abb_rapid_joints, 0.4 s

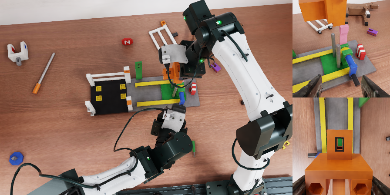R joints 17 115 116 -83 -14 -71, 379 -84 217, 5 27 -96, 100 -1 5, 58. L joints -66 87 37 18 -41 -22, 258 -52 160, 86 -32 -40, -34 -94 0, 40. Camera 49 61 910, 33 -4 -94, -8 -100 1
T_ROB_R: MoveAbsJ [17.0,115.0,116.0,-82.7,-14.2,-71.2], vmax, fine, tool0;
T_ROB_R: g_MoveTo 58.0;
T_ROB_L: MoveAbsJ [-66.1,86.7,37.1,18.2,-41.4,-21.6], vmax, fine, tool0;
T_ROB_L: g_MoveTo 40.2;

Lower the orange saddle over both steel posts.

T_ROB_R: MoveAbsJ [16.9,116.5,110.6,-78.8,-15.0,-72.8], vmax, fine, tool0;
T_ROB_R: g_MoveTo 44.0;
T_ROB_L: g_MoveTo 40.0;
